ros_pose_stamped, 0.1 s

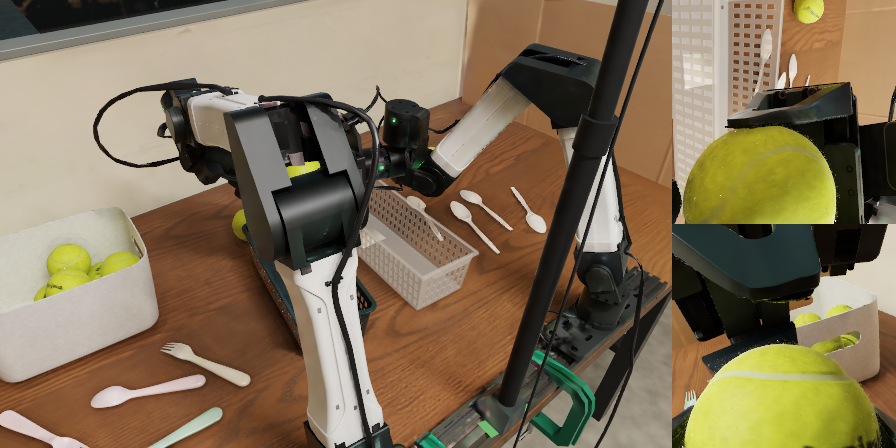R 399 39 215, 28 96 1, 93 -26 -25, 65. L 407 51 237, 11 -87 -48, 4 -47 88, 91. Camera -193 437 655, 63 -49 -60, -61 -79 1
right_pose: {position: {x: 0.3990, y: 0.0395, z: 0.2149}, orientation: {x: -0.610, y: -0.348, z: -0.510, w: 0.498}}
right_gripper: {position: 0.0647}
left_pose: {position: {x: 0.4073, y: 0.0509, z: 0.2366}, orientation: {x: 0.858, y: 0.045, z: 0.039, w: 0.511}}
left_gripper: {position: 0.0915}

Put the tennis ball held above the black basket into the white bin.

right_pose: {position: {x: 0.3990, y: 0.0395, z: 0.2149}, orientation: {x: -0.610, y: -0.347, z: -0.509, w: 0.498}}
right_gripper: {position: 0.0232}
left_pose: {position: {x: 0.4020, y: 0.0379, z: 0.2190}, orientation: {x: 0.865, y: 0.074, z: 0.022, w: 0.496}}
left_gripper: {position: 0.0920}
